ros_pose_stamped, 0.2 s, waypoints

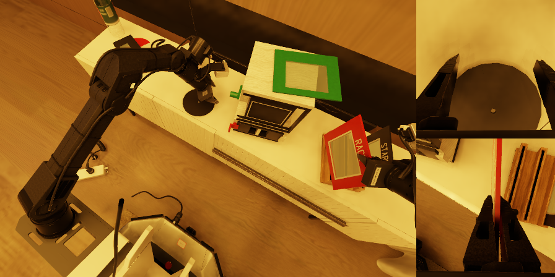R 482 -266 494, 54 36 -76, 51 -86 -4, 4. L 557 184 315, 37 -40 -84, -73 -68 0, 72. Camera 183 -33 919, 32 21 -92, 54 -84 0
right_pose: {position: {x: 0.4818, y: -0.2663, z: 0.4939}, orientation: {x: -0.906, y: -0.244, z: -0.327, w: 0.112}}
right_gripper: {position: 0.0039}
left_pose: {position: {x: 0.5574, y: 0.1835, z: 0.3147}, orientation: {x: 0.880, y: -0.381, z: 0.261, w: 0.113}}
left_gripper: {position: 0.0717}

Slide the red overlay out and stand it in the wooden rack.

right_pose: {position: {x: 0.5133, y: -0.2908, z: 0.4927}, orientation: {x: -0.909, y: -0.202, z: -0.353, w: 0.090}}
right_gripper: {position: 0.0000}
left_pose: {position: {x: 0.5569, y: 0.1830, z: 0.3110}, orientation: {x: 0.881, y: -0.379, z: 0.258, w: 0.112}}
left_gripper: {position: 0.0718}
